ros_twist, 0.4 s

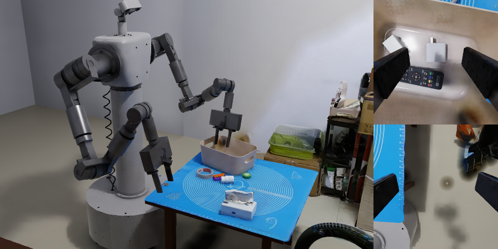R 398 -437 183, 26 -2 -97, -4 -100 1, 94. L 475 164 131, -6 -25 -97, -97 23 0, 63. Camera 941 -1679 931, -32 88 -34, 94 34 0

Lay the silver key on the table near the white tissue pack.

right_twist: {linear: {x: 0.000, y: 0.000, z: 0.000}, angular: {x: 0.00, y: 0.00, z: 0.00}}
right_gripper: {position: 0.094}
left_twist: {linear: {x: -0.002, y: -0.008, z: 0.166}, angular: {x: 0.00, y: 0.01, z: 0.00}}
left_gripper: {position: 0.062}
